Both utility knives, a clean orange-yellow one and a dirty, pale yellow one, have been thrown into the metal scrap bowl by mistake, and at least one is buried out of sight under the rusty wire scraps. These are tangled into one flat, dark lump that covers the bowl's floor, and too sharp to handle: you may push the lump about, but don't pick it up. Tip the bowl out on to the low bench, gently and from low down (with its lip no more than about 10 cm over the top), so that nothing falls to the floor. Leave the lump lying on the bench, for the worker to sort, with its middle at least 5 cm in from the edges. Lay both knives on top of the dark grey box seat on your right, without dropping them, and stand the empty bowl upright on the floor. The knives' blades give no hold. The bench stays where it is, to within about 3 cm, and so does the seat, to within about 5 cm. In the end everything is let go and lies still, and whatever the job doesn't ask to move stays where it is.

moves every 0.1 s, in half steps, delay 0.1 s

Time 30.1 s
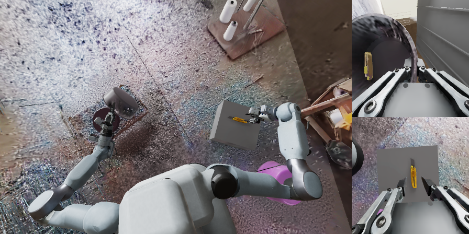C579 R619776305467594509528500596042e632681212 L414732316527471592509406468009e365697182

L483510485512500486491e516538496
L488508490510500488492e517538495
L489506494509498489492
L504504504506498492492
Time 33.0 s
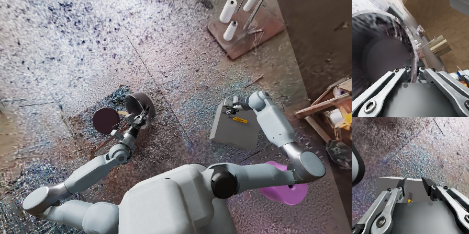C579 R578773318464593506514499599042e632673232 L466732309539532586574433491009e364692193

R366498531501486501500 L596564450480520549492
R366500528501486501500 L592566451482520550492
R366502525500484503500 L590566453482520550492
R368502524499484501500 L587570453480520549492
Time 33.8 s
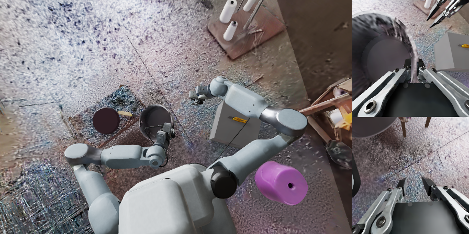C579 R525769331461592501493496600042e615661274 L500762290523575562597489476009e391702240

R364504494500488503500 L524618464487522529492
R363504490499488501500 L518622464487524527492
R362504482497486503500 L511624468488520522492
R360506484498488504500 L509624472490518518492
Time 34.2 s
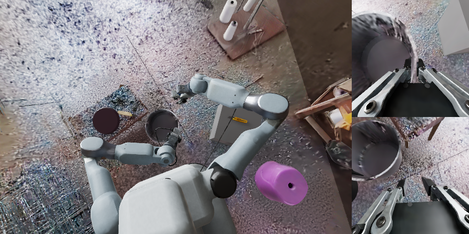C579 R499767331460592499483494598042e599659289 L506784282519584551592504461009e403707247

R360506481500488503500 L503626477491514517492e533556482
R359506480499488501500e387498558 L499624484494510514492e529566472
R356504479497488503500e380496551 L496624487496502507492
R362506482500488503500 L493622493497500506492
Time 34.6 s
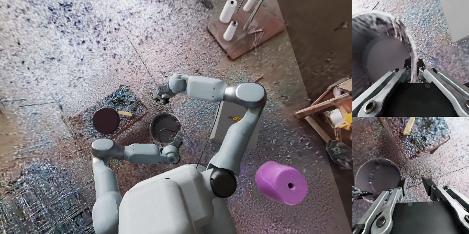C579 R472766328460591495474493596042e579659301 L509808279517587546587509451009e410716245

R362506482500488503500 L489614497
R359506480498488504500 L490604498e518556455
R369506481497490503500 L489586500e511556451
R382508483496492504500e388506507 L487576495
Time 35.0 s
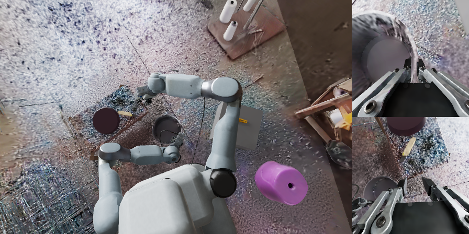C579 R446765326460591493465491593042e556659307 L510828278516588545586510450009e415725240

R403508485496494504500e408502502 L489550500
R425510488499496501500 L493534501
R445512489499498501500 L496520498e499522473
R457512483 L496514498e496522470
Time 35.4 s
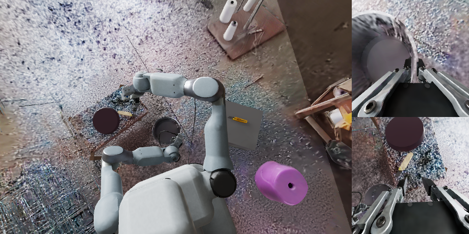C579 R429763325459591492460490591042e540658308 L509837278515588545587510451009e417730235

R475514485 L494510497
R483514485 L493504501
R489514483 L493502501
R489514480 L493502501
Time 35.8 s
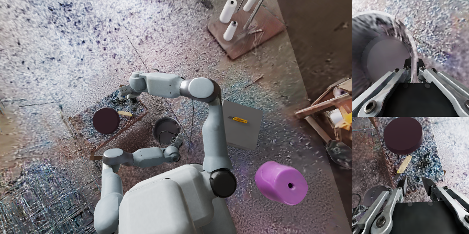C579 R426763326459591492459490591042e536659307 L509838278515588545587510451009e417733232

R489514480 L494502500
R489514480 L494502500
R493510487 L494502500
R494506494 L494502500
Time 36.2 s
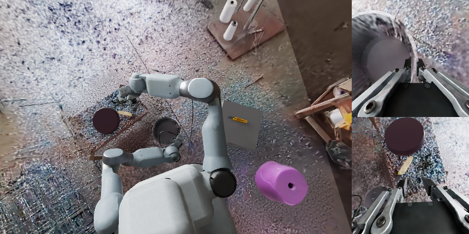C579 R425765324459591491460491591042e536660307 L509838278515588545587510451009e417733232

R497502497
hold
hold
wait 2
R492510491497510503500 L500500500500500500524
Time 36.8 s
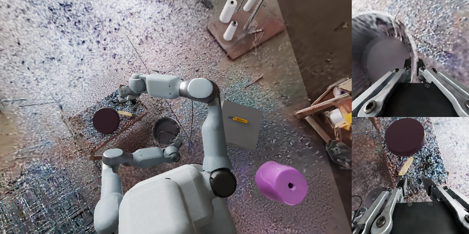C579 R425765324458590490460491591042e536661307 L508839278514588545587510452009e416733232

R485518484496522504500 L500500500500500500524
R480532467493534507500 L501500499500500500520
R473534460491540508500 L501500499500500500506e496510482
R473540451488542508500e500540500 L501480499e488508481
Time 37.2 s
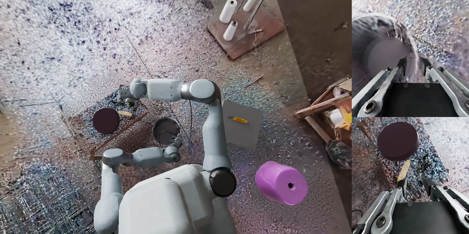C579 R421769322453588497479492598042e538666308 L508838278514588545587511451031e416733232

R467540451490544510500e490538498 L502460496
R476550460494536506500 L500432503
R480556458493530504500 L496416507
R485554470493522504500e476530495 L491414511
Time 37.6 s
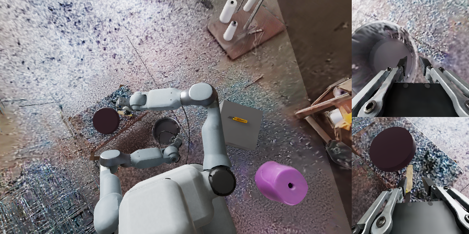C579 R415777316449585508510497599042e537675307 L507830277513589544587511452031e413732231

R488550476494514503500e470508495 L493420510
R500544494 L493440510
R504536504 L493456510
R504526504e477480499 L494476506e488478517
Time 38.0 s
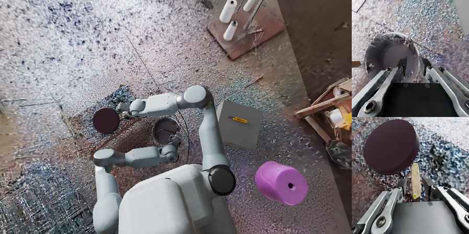C579 R413786312448585510519501598042e533679306 L505817279514588545587510452031e408728232

R503518500e475470499 L497490506e495478521
R503506506 L501496504
R506504506
hold
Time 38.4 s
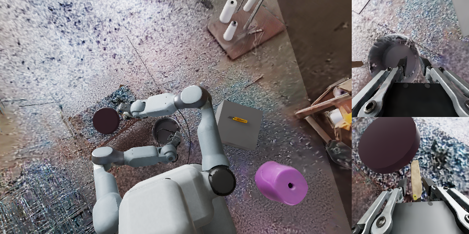C579 R413789312448585510519501598042e530677306 L504815279514588545587510452031e407725234

hold
hold
R501500501500500500460
R501500501500500500460
R500500500500500500470
